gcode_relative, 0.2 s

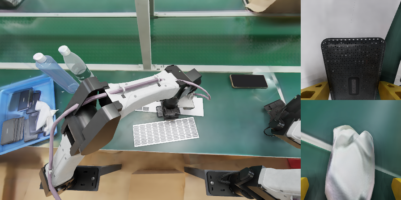R 247 -558 27, 30 -74 -60, -92 -38 0, 93. L 275 -64 16, 0 1 -100, -99 -17 0, 55. Camera 70 -4 579, 41 3 -91, 3 -100 -2

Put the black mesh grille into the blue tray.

T1 G91 G1 X1.4 Y-2.5 Z-5.0 A0.0 B0.0 C0.5 S94.0
T2 G91 G1 X1.4 Y-2.5 Z11.4 A-1.2 B-1.1 C0.0 S13.7
